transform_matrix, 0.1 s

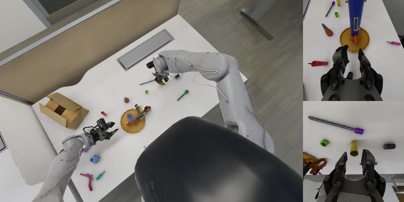R 496 -304 72, 1 0 -100, -8 -100 0, 44. L 414 125 104, -7 -87 -49, -100 7 1, 28. Camera 189 17 1007, 24 -18 -95, -61 -79 0
right matrix: 0.997 -0.078 0.011 0.496 -0.078 -0.997 0.003 -0.304 0.011 -0.003 -1.000 0.072; gripper: 0.044
left matrix: -0.031 -0.997 -0.066 0.414 -0.485 0.073 -0.871 0.125 0.874 0.005 -0.486 0.104; gripper: 0.028

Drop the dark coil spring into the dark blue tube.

right matrix: 0.997 -0.075 0.014 0.497 -0.075 -0.997 0.002 -0.303 0.014 -0.003 -1.000 0.068; gripper: 0.042
left matrix: 0.004 -1.000 -0.002 0.419 -0.496 0.000 -0.869 0.158 0.869 0.004 -0.496 0.119; gripper: 0.034
